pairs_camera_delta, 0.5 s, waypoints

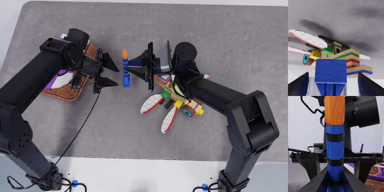R -54 -96 689, -100 -1 -3, -1 -92 40, 16. L -99 -66 764, 71 28 65, -2 -91 41, 53. Camera 824, 0 -39 -92

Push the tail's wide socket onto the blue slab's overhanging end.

R: position x=+0 y=+0 z=+0 rotation rx=+0.1 ry=+0.0 rz=+0.0 grip=-16 | L: position x=+13 y=+2 z=-4 rotation rx=+0.9 ry=-2.2 rz=+1.3 grip=+1
